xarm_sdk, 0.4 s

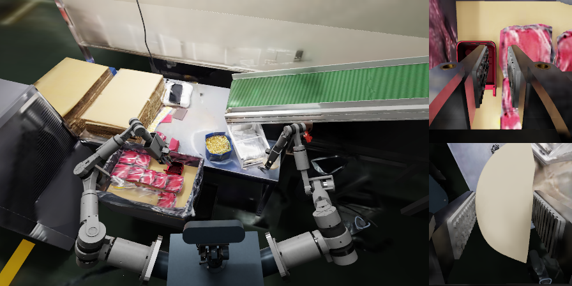R 512 -331 89, 1 8 -100, 79 -61 -4, 45. L 492 231 181, -10 -33 -94, -97 26 1, 16. Camera -156 -6 1311, 56 -1 -83, -3 -100 -1
right.set_servo_cartesian([511.9, -331.1, 88.7, -177.6, -3.8, 52.5])
right.set_gripper_position(474)
left.set_servo_cartesian([492.2, 230.8, 181.3, 179.5, -20.1, -104.8])
left.set_gripper_position(171)

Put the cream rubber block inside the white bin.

right.set_servo_cartesian([510.1, -284.7, 105.3, -179.4, -6.2, 42.8])
right.set_gripper_position(440)
left.set_servo_cartesian([492.1, 230.7, 181.4, 179.5, -20.1, -104.8])
left.set_gripper_position(187)
